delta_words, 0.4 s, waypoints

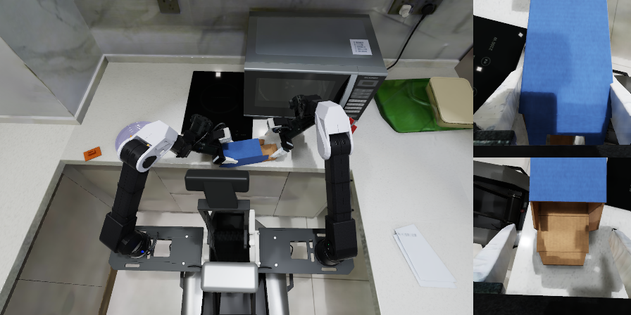R 116 821 524, -68 72 -12, -15 2 99, 99. L -35 836 499, 78 61 14, 17 0 -99, 81. Camera 888, -2 87 49, 100 2 0

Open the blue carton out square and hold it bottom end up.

R left 30 up 13 near 4 tipaway 1 ccw 1 tipright 2 open 2 L left 1 down 3 tipnear 1 close 12
